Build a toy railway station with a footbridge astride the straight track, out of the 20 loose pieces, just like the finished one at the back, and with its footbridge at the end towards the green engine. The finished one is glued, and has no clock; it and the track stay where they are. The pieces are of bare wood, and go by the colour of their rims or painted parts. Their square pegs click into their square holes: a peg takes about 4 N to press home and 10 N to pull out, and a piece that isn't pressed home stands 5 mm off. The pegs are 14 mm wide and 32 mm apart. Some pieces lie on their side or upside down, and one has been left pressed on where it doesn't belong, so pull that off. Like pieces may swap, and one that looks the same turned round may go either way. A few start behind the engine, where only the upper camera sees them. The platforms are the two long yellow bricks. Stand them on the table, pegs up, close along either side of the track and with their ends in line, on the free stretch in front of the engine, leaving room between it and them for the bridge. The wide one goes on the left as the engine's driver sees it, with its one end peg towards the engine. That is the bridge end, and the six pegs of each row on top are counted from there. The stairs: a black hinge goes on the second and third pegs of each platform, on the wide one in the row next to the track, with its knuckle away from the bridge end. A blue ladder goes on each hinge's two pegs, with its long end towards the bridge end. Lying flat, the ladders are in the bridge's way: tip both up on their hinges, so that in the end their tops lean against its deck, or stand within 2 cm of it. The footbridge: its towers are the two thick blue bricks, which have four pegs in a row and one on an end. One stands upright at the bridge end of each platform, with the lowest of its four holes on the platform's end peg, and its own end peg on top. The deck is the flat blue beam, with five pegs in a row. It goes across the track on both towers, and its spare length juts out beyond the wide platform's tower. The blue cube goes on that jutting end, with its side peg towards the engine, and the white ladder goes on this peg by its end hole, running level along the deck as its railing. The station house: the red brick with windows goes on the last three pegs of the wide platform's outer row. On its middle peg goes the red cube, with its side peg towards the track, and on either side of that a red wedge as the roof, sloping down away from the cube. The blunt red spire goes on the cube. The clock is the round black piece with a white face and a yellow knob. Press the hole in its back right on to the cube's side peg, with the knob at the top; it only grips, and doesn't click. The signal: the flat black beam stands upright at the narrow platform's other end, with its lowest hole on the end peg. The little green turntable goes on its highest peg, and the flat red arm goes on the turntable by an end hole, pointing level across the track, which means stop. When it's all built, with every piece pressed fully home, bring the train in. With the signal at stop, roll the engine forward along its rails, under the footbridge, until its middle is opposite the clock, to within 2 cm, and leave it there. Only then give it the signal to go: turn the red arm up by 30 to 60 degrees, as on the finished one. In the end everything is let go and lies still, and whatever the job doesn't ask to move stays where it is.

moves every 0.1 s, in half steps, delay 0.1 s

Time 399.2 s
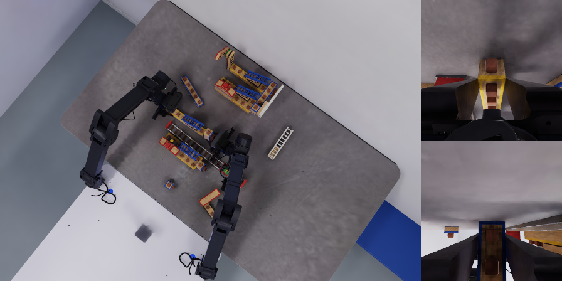C583 R493877302431550552439499421032 L457878331540588473555500584032

hold
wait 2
R486494505502496503490 L501506492498502501490
R473490510504494502490 L504510485497504502490
R465486510506492501490 L510506483494504499490
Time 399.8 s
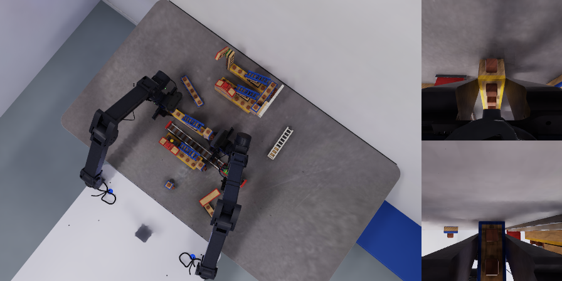C583 R493877303431550552439499421032 L457878331540588473555500584032

R458482513508488501490 L515502479493504497490
R460480509507492503490 L515502479494504495490
R460480507508494504490 L515502477494504495490
R462480505510494507490 L517502475494506495490
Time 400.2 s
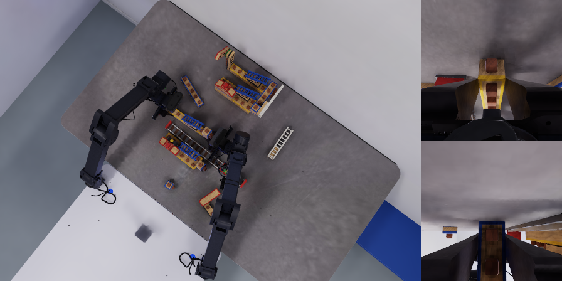C583 R492877304431551552439499421032 L457878331540588473554501584032

R464482504511494509490 L516502478492506496490
R463482507510490507490 L516502478492504496490
R463482507509484506490 L517502475494504495490
R472484506505488504490 L510504480495504496490
